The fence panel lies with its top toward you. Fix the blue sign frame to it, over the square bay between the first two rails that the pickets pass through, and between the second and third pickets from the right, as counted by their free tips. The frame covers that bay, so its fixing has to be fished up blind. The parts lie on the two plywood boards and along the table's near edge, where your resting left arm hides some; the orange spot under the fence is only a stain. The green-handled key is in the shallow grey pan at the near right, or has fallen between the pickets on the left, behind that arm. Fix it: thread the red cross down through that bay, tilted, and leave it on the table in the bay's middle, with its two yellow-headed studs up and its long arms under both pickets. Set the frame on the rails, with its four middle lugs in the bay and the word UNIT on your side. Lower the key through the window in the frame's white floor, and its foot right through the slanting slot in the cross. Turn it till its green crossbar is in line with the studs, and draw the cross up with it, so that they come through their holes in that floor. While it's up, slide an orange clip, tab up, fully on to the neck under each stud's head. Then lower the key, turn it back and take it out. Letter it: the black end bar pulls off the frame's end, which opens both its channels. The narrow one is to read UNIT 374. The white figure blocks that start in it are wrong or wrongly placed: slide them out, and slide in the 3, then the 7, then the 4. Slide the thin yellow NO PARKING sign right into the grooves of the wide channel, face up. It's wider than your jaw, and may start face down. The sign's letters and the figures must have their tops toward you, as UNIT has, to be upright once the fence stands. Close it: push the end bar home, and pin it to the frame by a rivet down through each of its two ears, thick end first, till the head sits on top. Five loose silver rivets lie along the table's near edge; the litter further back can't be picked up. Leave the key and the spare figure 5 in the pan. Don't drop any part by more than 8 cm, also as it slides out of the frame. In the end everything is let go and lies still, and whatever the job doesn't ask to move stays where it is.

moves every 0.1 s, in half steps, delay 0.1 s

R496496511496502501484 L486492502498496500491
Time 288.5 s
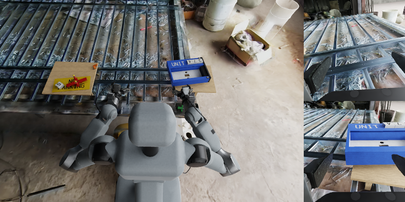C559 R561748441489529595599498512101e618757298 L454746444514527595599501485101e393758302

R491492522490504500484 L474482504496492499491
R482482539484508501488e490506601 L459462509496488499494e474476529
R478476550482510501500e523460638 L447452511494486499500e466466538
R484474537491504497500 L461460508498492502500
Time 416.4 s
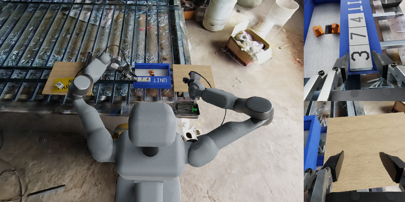C559 R581752458510564576599500487066e630665339 L479765463571570500500500400040e409684379

L500502500500500500463
L500502500500500500463
L500502500500500500463
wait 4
L484502501
L467502499
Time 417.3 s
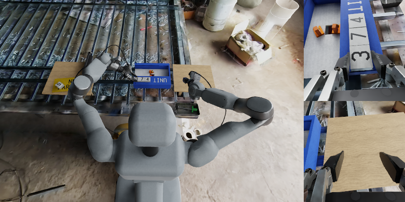C559 R581752458510564576599500487066e630665339 L479765463571570500500500400038e408685379

L443502501
L427502502
L436482503
L452462504
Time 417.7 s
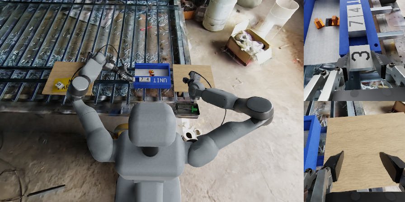C559 R581752458510564576599500487066e630665339 L469765462571570499499499400038e406685378

L489444506500492500490
L515438506502484500490
L548452498502474500490
L568470493500468500490
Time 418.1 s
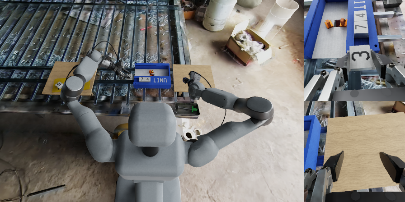C559 R581752458510564576599500487066e630665339 L468755465570571511514501401038e400679373

L580480483498468498490
L583480484498466498490e468488467
L581480485500466498490e473498474
L585476486499468496490
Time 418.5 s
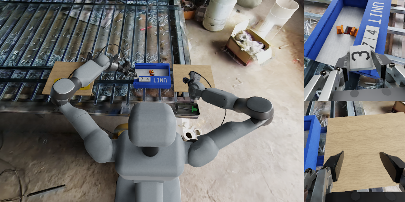C559 R581752458510564576599500487066e630665339 L482752466564571530542500409038e394674366

L583482486500468498490
L581484489500466500490
L583490484500468500490
L586494484500468498490
